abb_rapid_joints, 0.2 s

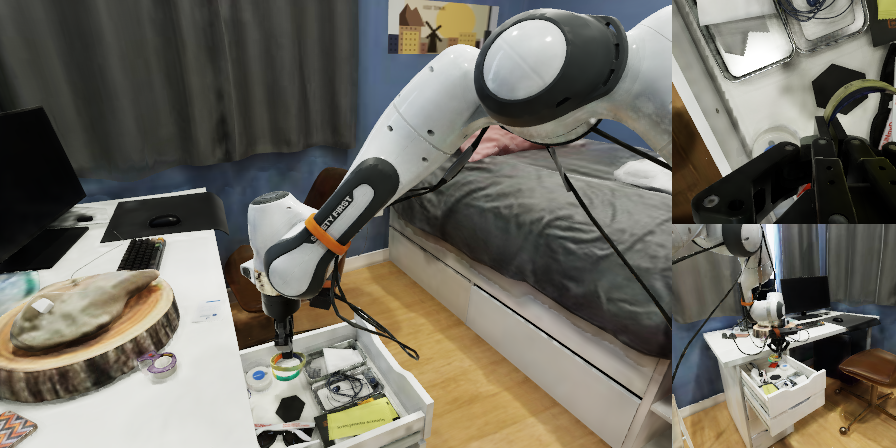R joints 8 51 23 -94 -29 140 -22, 590 313 -20, 0 -2 -100, -92 38 0, 5. Camera 1 466 531, 83 -38 -40, -43 -90 -2
MoveAbsJ [7.8,51.4,22.5,-93.9,-28.9,139.9,-21.7], vmax, fine, tool0;
g_MoveTo 5.3;

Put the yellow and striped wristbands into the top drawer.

MoveAbsJ [7.9,54.7,22.9,-89.9,-29.4,139.7,-24.5], vmax, fine, tool0;
g_MoveTo 0.3;
